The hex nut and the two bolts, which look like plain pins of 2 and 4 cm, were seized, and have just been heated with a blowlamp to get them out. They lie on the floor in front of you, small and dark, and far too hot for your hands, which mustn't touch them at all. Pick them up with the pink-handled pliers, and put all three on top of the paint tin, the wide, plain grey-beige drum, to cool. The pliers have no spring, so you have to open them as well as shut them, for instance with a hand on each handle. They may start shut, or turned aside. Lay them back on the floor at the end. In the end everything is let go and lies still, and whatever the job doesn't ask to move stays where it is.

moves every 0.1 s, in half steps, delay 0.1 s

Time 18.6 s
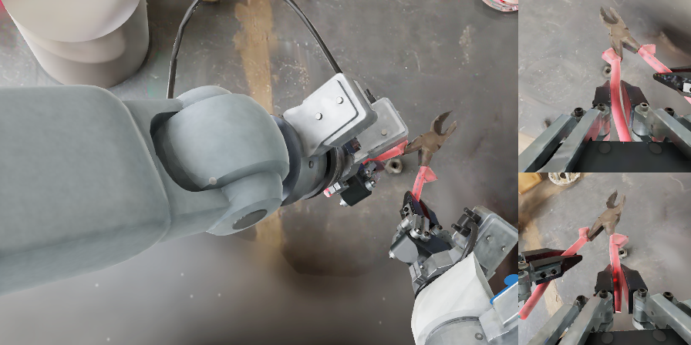C575 R570646274514571569590521461010e609558154 L561646286568570519545480413013e433549247

R476516466500488502491 L465520471498512498490
R466526448503476504491 L449528460498524498490
R464530438502472502491 L441534455496528499490
R465530440502474502491e514480470 L444534457496528499490
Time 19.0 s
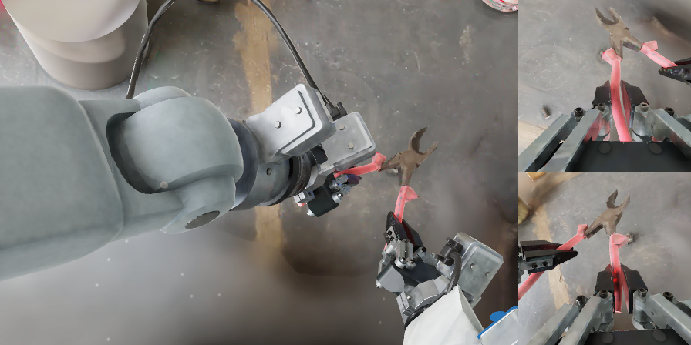C575 R565650267505570571593522471010e611556151 L553650281571569512535479409013e429547247

R473524459500484502491e501492477 L458524468498518500490
R482514475 L475516477498508500490
R494506491 L491506488e492506489
R497504495 L494506493e494508489
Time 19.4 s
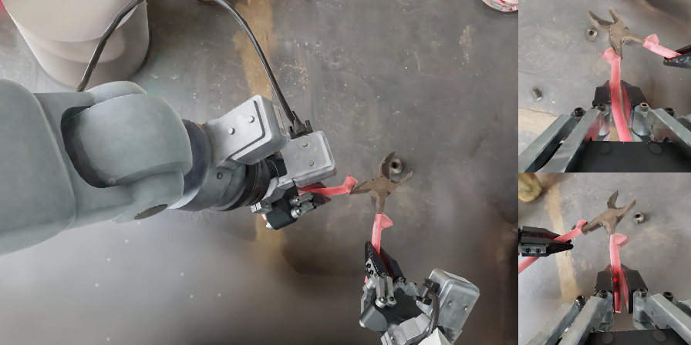C575 R560653260497570571595524480010e612554147 L547653276572569503525478406013e426546247

R502502498 L497504495
R502502498 L497502496
L497502496
L497502496
L497502496
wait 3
R502512500 L500512498
R504524499 L502524498
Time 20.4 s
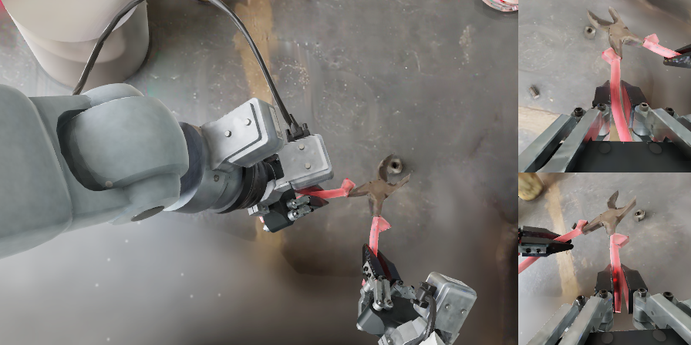C575 R559654259497570571595524480010e611554147 L546654275572569502525477406013e426547246

R508552498 L506552499
R510574500 L508574498502500502490
R513576501 L509574502
R514564507500502500491 L512564508
